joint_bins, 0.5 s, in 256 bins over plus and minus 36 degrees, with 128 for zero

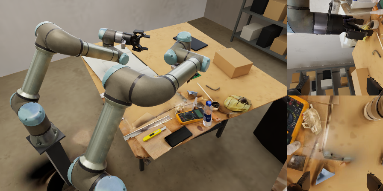R joints 94 -50 60 -109 -93 11, 786 -113 185, 14 -3 -99, 10 99 -1, 88. L joints 85 -51 84 -203 -144 -76, 759 148 355, 50 -85 -13, 0 14 -99, 87. Camera -129 -574 993, 54 47 -69, 65 -76 0

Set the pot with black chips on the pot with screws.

82 185 58 164 135 108 255 128 128 128 128 128 128 254
